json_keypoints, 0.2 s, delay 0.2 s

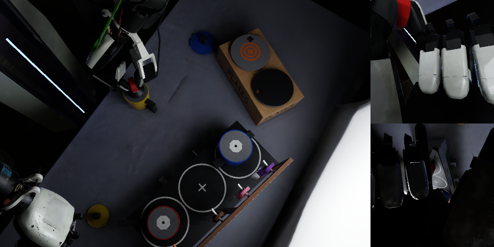R 320 -282 201, -33 -6 -94, -93 -15 34, 90, tips 39 129 71, 43 9 79, 22 74 7, 36 73 -8, 46 74 -26. L 256 95 128, 16 20 -97, -62 -75 -25, 14, tips 47 -89 64, 46 -47 67, 24 -71 8, 36 -69 -6, 50 -67 -21. Camera 542 -80 833, -16 23 -96, 82 58 0
{"right": {"points": [360.3, -275.3, 314.2, 371.3, -273.7, 182.7, 268.9, -290.5, 220.1], "thumb": [39.4, 129.2, 71.5], "index": [42.6, 9.4, 78.5], "middle": [22.2, 74.5, 7.1], "ring": [35.8, 73.3, -8.1], "little": [45.6, 73.8, -25.6]}, "left": {"points": [236.5, 71.9, 244.3, 245.4, 82.6, 123.9, 266.6, 108.2, 132.6], "thumb": [46.8, -88.7, 63.6], "index": [46.2, -47.4, 66.8], "middle": [23.7, -70.9, 7.8], "ring": [36.4, -69.4, -6.1], "little": [49.8, -66.7, -20.8]}}

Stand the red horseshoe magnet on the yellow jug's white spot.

{"right": {"points": [360.3, -275.1, 314.3, 373.2, -273.2, 182.0, 267.1, -290.8, 220.7], "thumb": [39.6, 128.5, 71.5], "index": [42.7, 9.5, 78.5]}, "left": {"points": [235.0, 71.2, 236.5, 235.3, 70.1, 112.7, 273.4, 115.8, 127.5], "thumb": [46.8, -88.8, 63.7]}}
